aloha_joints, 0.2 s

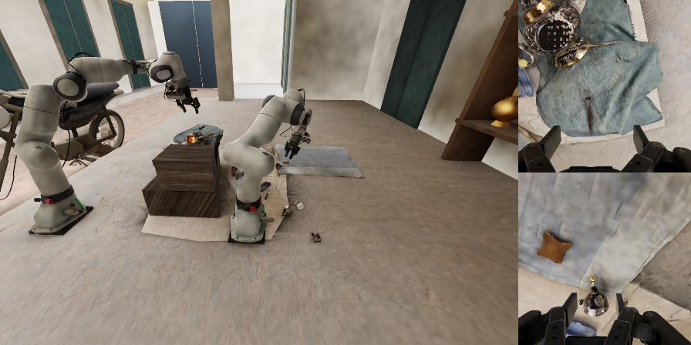R joints -36 49 15 -73 0 97 35, 592 -705 96, -29 33 -90, -84 -54 7, 51. L joints -31 27 -24 -69 22 108 140, 536 -59 416, 29 -8 -95, 26 97 0, 88. Camera -814 -565 745, 87 5 -49, 5 -100 0
[-0.535, 0.466, -0.415, -1.208, 0.384, 1.889, 2.444, 1.00, -0.633, 0.847, 0.268, -1.278, -0.003, 1.685, 0.608, 0.59]

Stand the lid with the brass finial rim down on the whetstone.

[-0.538, 0.475, -0.414, -1.197, 0.386, 1.887, 2.444, 1.00, -0.651, 0.933, 0.293, -1.178, 0.022, 1.629, 0.519, 0.58]
